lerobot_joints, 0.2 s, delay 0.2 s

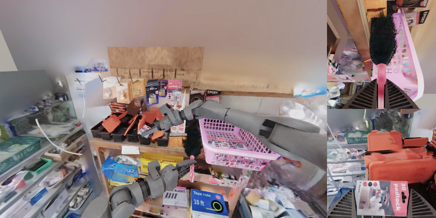R joints 0 -32 -73 -74 53 -25 40, 524 128 98, 21 84 -51, 97 -25 0, 101. L joints 84 23 18 -113 -106 34 2, 322 -119 37, 52 -85 -2, -1 -3 100, 12. Base. Camera -113 24 492, 93 0 -37, 1 -100 1
{"right_j1.pos": 0.3, "right_j2.pos": -31.8, "right_j3.pos": -73.2, "right_j4.pos": -74.2, "right_j5.pos": 53.3, "right_j6.pos": -25.4, "right_j7.pos": 40.4, "right_grip.pos": 84, "left_j1.pos": 83.9, "left_j2.pos": 23.1, "left_j3.pos": 17.7, "left_j4.pos": -112.7, "left_j5.pos": -106.3, "left_j6.pos": 34.3, "left_j7.pos": 2.4, "left_grip.pos": 10, "forward.pos": 0.0, "left.pos": 0.0, "turn_left.pos": 0.0}

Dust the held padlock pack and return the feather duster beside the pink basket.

{"right_j1.pos": 1.1, "right_j2.pos": -27.9, "right_j3.pos": -73.9, "right_j4.pos": -65.9, "right_j5.pos": 51.7, "right_j6.pos": -22.3, "right_j7.pos": 43.7, "right_grip.pos": 75, "left_j1.pos": 78.9, "left_j2.pos": 21.5, "left_j3.pos": 19.2, "left_j4.pos": -106.8, "left_j5.pos": -106.0, "left_j6.pos": 34.9, "left_j7.pos": 1.1, "left_grip.pos": 0, "forward.pos": 0.0, "left.pos": 0.0, "turn_left.pos": 0.0}
